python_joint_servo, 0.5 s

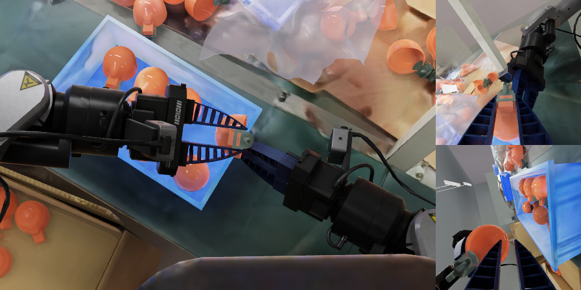R joints 6 -13 4 -91 77 -55 89, 349 -35 160, 55 82 -13, -25 1 -97, 19. L joints -39 45 -48 -80 -41 -54 36, 347 -22 224, -7 -97 -22, -91 16 -39, 26. Camera 122 5 930, 29 -1 -96, -2 -100 0
right.servo_j([0.098, -0.221, 0.069, -1.596, 1.341, -0.965, 1.551])
right.gripper.move(0.019)
left.servo_j([-0.676, 0.786, -0.840, -1.400, -0.721, -0.946, 0.625])
left.gripper.move(0.026)

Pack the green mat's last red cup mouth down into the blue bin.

right.servo_j([0.222, -0.296, 0.060, -1.692, 1.252, -0.984, 1.518])
right.gripper.move(0.020)
left.servo_j([-0.753, 0.757, -0.854, -1.297, -0.761, -1.050, 0.705])
left.gripper.move(0.000)
